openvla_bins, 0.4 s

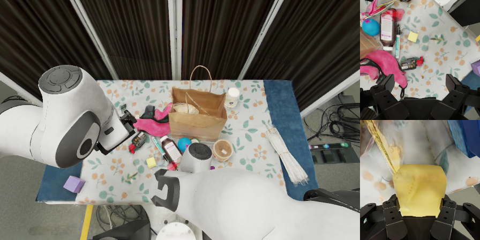R 5 305 796, -16 66 73, 88 43 -20, 58. L -196 56 629, 1 39 92, -76 60 -24, 84. Camera 872, -2 -38 -92

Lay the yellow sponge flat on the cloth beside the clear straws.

128 128 130 128 128 129 173 128 128 128 128 128 128 254
